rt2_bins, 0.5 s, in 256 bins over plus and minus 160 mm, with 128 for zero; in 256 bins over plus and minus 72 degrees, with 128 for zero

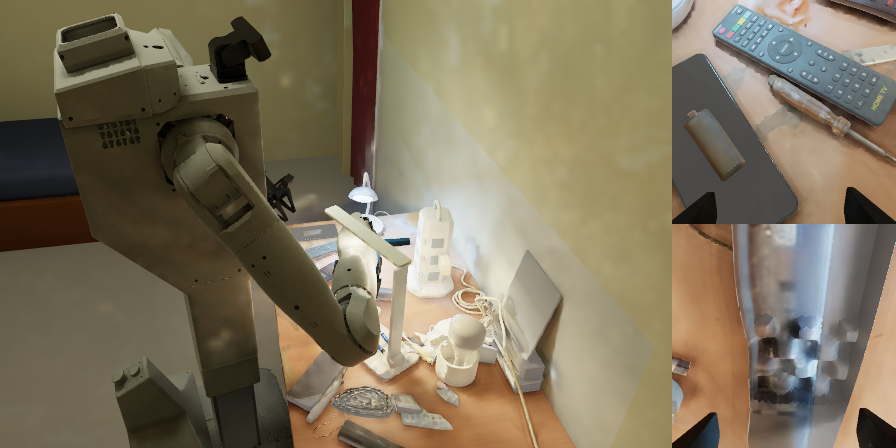R 444 -53 37, 19 -12 -97, 49 87 -1, 63. L 304 308 110, 50 -49 -72, -71 -71 -1, 57. Camera -140 -1201 1141, 31 77 -56, 93 -37 0

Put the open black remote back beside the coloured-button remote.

0 123 133 121 128 129 127 74 128 128 128 128 128 128 91
